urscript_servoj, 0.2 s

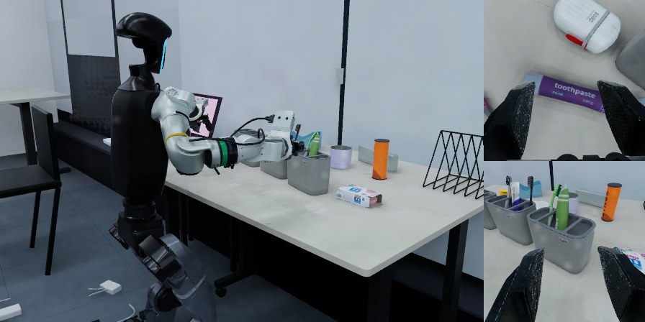R joints 21 -63 -32 -7 63 12 40, 276 -286 174, 88 46 -15, 46 -89 -2, 45. L joints -36 62 -5 1 -112 48 70, 349 290 115, 60 29 -75, 49 -87 6, 50. Camera -510 -1138 450, 56 78 -27, 81 -59 -1
servoj([0.3723, -1.0949, -0.5508, -0.1206, 1.1033, 0.2043, 0.7057]) # right
rq_move(116) # right
servoj([-0.6275, 1.0836, -0.0922, 0.0169, -1.9571, 0.8292, 1.2226]) # left
rq_move(97) # left

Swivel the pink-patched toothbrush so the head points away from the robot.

rq_move(114) # right
servoj([-0.6184, 1.1341, -0.0695, 0.1961, -1.9490, 0.9056, 1.1391]) # left
rq_move(99) # left
